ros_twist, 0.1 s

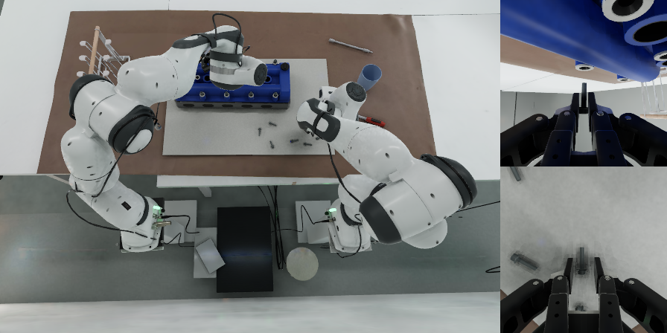R 325 -252 28, 10 24 -97, 73 -68 -9, 27. L 578 160 140, 59 63 -51, -73 69 1, 12. Camera -181 -22 1149, 29 0 -96, 0 -100 0

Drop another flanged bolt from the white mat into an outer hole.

right_twist: {linear: {x: -0.008, y: -0.003, z: -0.010}, angular: {x: 0.00, y: 0.00, z: 0.00}}
right_gripper: {position: 0.027}
left_twist: {linear: {x: 0.000, y: 0.000, z: 0.000}, angular: {x: 0.00, y: 0.00, z: 0.00}}
left_gripper: {position: 0.000}
